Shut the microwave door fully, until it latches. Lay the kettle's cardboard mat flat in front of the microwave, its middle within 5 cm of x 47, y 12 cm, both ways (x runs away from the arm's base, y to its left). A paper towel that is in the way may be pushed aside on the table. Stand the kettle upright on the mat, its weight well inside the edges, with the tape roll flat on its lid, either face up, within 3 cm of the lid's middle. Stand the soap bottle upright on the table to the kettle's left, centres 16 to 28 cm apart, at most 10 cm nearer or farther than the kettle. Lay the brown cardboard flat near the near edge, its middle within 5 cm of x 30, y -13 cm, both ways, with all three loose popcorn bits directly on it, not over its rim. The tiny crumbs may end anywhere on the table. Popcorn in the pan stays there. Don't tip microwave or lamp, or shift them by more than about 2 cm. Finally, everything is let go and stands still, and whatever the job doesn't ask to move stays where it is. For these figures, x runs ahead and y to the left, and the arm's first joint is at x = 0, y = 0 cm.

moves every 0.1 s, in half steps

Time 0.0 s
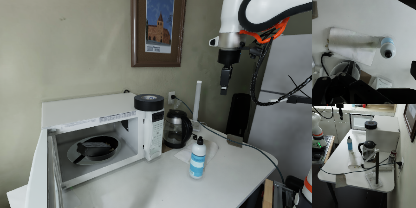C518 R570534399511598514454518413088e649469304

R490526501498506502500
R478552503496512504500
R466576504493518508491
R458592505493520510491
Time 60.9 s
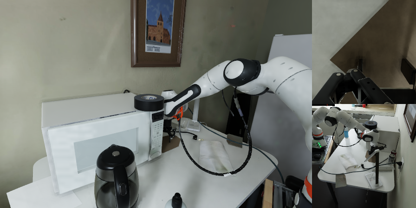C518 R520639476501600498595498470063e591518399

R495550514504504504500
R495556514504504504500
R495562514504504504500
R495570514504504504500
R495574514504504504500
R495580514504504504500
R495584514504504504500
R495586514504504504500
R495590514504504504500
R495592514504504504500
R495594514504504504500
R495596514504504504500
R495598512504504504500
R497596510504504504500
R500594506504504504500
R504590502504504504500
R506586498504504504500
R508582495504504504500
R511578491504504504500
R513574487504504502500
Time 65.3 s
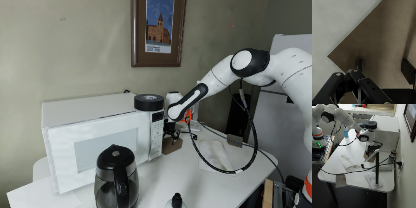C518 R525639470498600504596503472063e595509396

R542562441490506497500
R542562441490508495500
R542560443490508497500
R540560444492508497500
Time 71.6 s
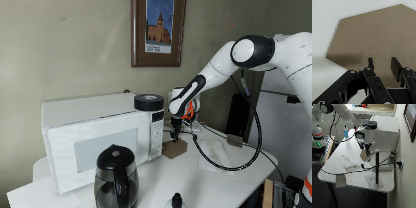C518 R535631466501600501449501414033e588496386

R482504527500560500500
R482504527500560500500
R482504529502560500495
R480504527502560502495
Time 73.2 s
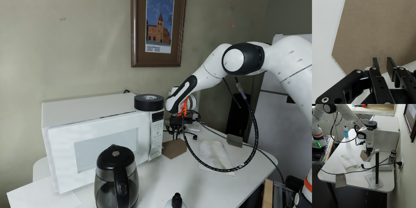C518 R536631472500600499400500494020e581500384

R481504515502506500500
R481504515502506500500
R483504513
R489504509
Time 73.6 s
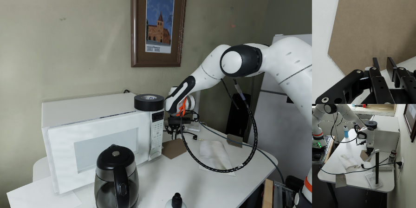C518 R534631473500600500400500497020e579501384

R496504506
hold
hold
R504498498
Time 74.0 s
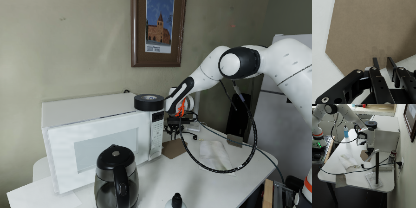C518 R533632474500600500400500497020e578503385

R502496498
R500496496
R500496496
R500496496
R500496496
R500496496
R500496496
R500496496
R500496496
R500496496
R500498496
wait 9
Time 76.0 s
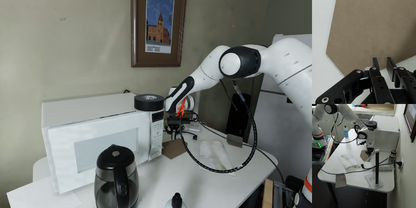C518 R533632474500600500400500497020e578502384

hold
R500506502
R500518502
R500528502
R500536504
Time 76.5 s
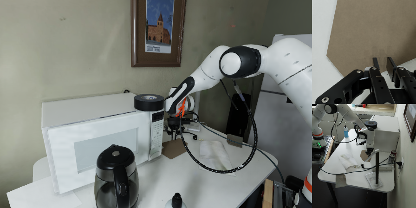C518 R534633473500600499400500497020e579502384

R497538508
R495542514
R495542516
R493542518
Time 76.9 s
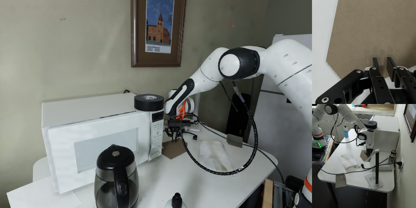C518 R534636472501600498400501498020e578503385

R493542518
R491540519
R491542519
R491546521
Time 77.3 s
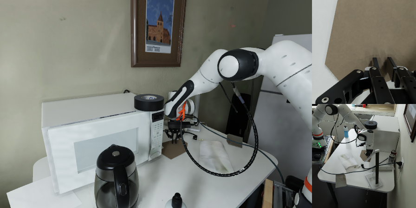C518 R535638471501600498400501498020e578504386

R491554521
R491560521
R489566521
R489574521
R489578521
R489584521
R489588521
R489590521
R491594519
R491596519
R493594516
R495592512
R497588508
R500586506
R502582502
R504578498
R506576494
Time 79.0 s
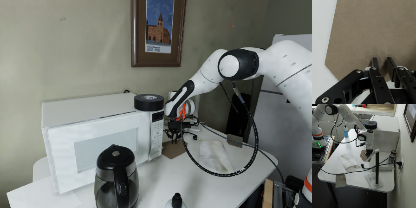C518 R535638471500600498400500498020e578504386

R509572491
R511570487
R515568483
R517566479
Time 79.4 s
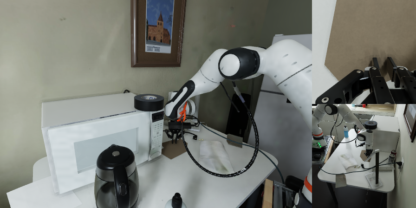C518 R535638471499600500400499498020e579503385

R520566475
R522564471
R524564467
R526564464
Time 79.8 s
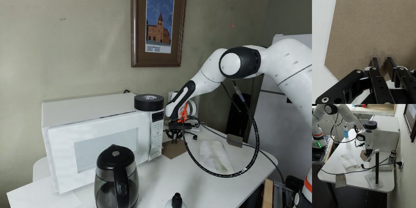C518 R535638471498600502400498498020e579503385

R529566460494500496500
R531566456494500496500
R533566452492500495500
R535566448492498493500
